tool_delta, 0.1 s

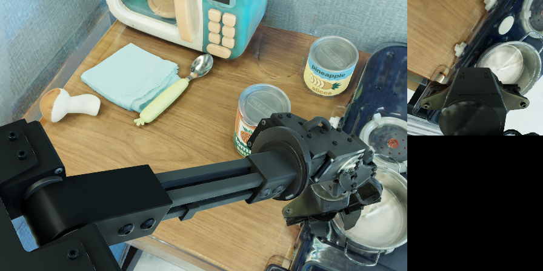R 140 518 213, 20 98 2, 96 -20 19, 20. Camera 594, 0 85 53, 100 0 0

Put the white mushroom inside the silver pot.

R503497469500501496501
